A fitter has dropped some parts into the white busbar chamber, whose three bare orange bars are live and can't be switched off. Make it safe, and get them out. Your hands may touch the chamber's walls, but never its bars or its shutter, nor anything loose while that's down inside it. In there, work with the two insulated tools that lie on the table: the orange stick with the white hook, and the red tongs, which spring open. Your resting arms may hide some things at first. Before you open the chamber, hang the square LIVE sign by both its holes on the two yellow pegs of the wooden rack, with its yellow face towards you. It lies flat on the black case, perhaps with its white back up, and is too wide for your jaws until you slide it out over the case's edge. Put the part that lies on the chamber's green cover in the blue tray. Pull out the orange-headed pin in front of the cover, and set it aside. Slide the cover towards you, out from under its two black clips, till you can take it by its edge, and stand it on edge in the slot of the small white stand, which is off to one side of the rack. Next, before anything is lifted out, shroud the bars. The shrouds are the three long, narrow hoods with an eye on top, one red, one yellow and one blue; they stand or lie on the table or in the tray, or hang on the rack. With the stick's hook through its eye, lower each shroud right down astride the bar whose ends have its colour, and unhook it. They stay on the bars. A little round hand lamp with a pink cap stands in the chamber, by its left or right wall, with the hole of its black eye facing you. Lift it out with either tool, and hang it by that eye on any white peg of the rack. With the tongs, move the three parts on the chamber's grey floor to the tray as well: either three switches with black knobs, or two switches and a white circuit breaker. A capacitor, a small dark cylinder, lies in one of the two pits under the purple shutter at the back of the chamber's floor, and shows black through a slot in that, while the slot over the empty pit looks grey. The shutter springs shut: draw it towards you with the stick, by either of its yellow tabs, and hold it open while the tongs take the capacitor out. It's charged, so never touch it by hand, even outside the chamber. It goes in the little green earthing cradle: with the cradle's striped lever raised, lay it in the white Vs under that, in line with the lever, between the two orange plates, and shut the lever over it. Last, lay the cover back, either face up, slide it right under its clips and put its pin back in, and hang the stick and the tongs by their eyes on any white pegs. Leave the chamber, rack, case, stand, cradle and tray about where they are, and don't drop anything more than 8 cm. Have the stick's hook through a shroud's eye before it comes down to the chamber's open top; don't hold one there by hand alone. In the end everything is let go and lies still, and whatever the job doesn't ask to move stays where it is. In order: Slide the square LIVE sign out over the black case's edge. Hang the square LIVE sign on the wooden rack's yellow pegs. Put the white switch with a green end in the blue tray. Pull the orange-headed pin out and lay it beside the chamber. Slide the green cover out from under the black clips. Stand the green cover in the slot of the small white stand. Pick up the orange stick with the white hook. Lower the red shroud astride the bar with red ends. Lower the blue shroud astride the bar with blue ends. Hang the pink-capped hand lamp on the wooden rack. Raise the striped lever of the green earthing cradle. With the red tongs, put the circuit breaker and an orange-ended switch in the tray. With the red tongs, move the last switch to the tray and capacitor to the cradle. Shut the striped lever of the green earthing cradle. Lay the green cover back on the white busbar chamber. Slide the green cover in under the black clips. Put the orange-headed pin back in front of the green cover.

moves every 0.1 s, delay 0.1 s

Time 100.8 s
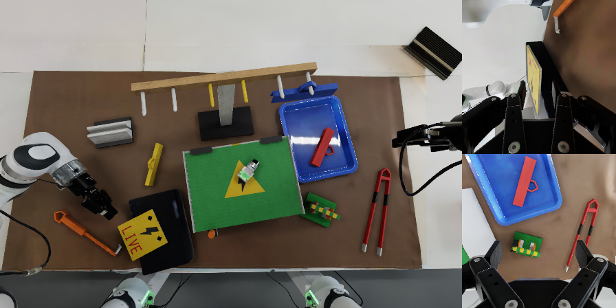C581 R613622274501600499599499489087e610578159 L405694224562528427482596521040e384598189

L501497498
L500497498
L500497497
L500497497
L501497497
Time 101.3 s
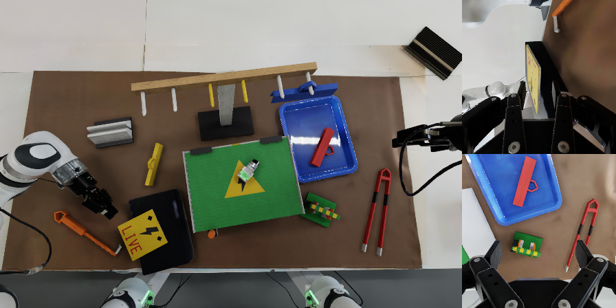C581 R613622274501600499599499489087e610578159 L405694224561529426481596522040e384598189

L501498497
L501499496
L502500496
L501501497
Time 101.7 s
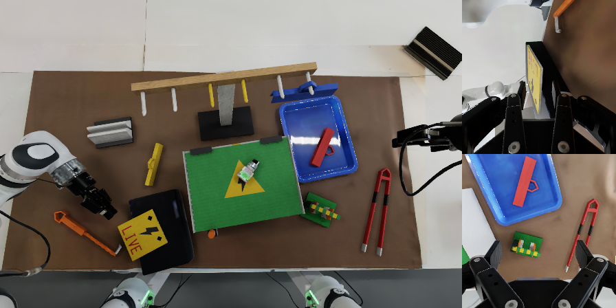C581 R613622274501600499599499489087e610578159 L405693224561529427481596522040e385597189

L501502499
hold
hold
hold
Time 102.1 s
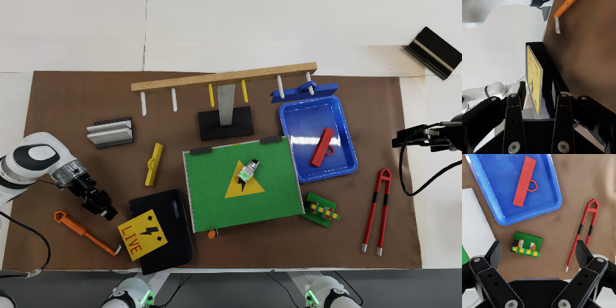C581 R613622274501600499599499489087e610578159 L405693223561529427481596522040e385597188

hold
L504501493500499501500
L509502485500498503500
L514504479500497503500
L517503475500497503500
L519503477500498503500
L520503479
